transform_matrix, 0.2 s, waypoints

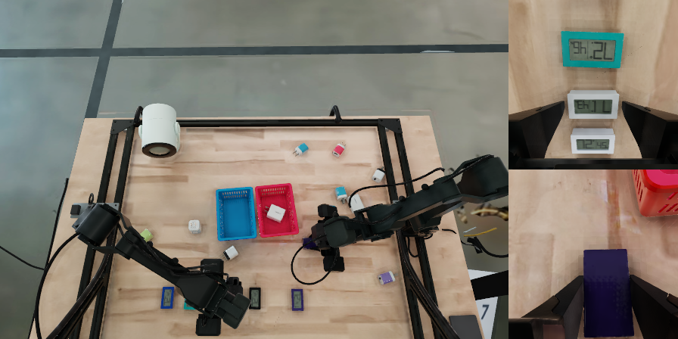R -44 -171 16, -1 59 -81, 100 2 0, 30. L -199 119 17, 0 1 -100, 100 -1 0, 70. Camera -273 -5 1031, 42 1 -91, 0 -100 -1
right matrix: -0.019 1.000 -0.012 -0.044 0.808 0.023 0.589 -0.171 0.590 0.002 -0.808 0.016; gripper: 0.030
left matrix: 0.007 1.000 0.000 -0.199 1.000 -0.007 0.008 0.119 0.008 0.000 -1.000 0.017; gripper: 0.070

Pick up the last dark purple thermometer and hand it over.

right matrix: -0.018 1.000 -0.012 -0.044 0.806 0.021 0.592 -0.171 0.592 0.001 -0.806 0.016; gripper: 0.019
left matrix: 0.008 1.000 -0.001 -0.199 1.000 -0.008 0.009 0.119 0.009 -0.001 -1.000 0.017; gripper: 0.071
